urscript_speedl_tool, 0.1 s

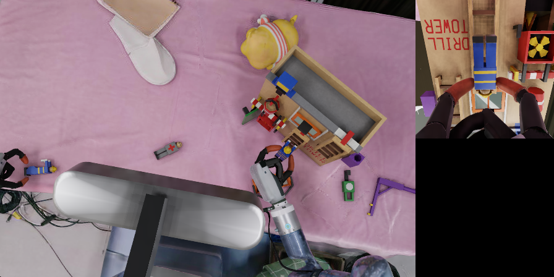R 201 980 147, 65 9 76, -76 -1 65, 27, tips 28 104 115, 23 126 139, 4 69 73, -14 77 67, -32 79 67. L -512 1070 109, 53 85 5, -11 1 99, 37, tips -17 92 121, -3 124 150, 7 71 81, 25 77 72, 45 80 77. Camera 1111, 0 98 18, 100 0 0

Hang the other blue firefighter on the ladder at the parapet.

speedl(in_tool([-0.002, 0.003, 0.017, 0.00, 0.00, 0.00]), a=5) # right
rq_move(254) # right
set_thumb([0.000, 0.000, 0.000]) # right
set_index([0.000, 0.000, 0.000]) # right
set_middle([0.000, 0.000, 0.000]) # right
set_ring([0.000, 0.000, 0.000]) # right
set_little([0.000, 0.000, 0.000]) # right
speedl(in_tool([0.000, 0.000, 0.000, 0.00, 0.00, 0.00]), a=5) # left
rq_move(143) # left
set_thumb([0.000, 0.000, 0.000]) # left
set_index([0.000, 0.000, 0.000]) # left
set_middle([0.000, 0.000, 0.000]) # left
set_ring([0.000, 0.000, 0.000]) # left
set_little([0.000, 0.000, 0.000]) # left
